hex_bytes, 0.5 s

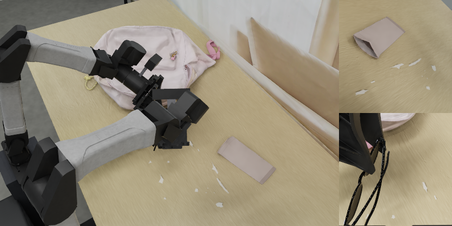R -1 764 612, -3 71 71, 100 1 3, 0. L -42 812 757, 79 48 -40, -18 -43 -88, 58. Camera 940, -1 73 69, 100 1 0

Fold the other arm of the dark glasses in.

7F380A7D37E4802816FFF8008008008008008006BA
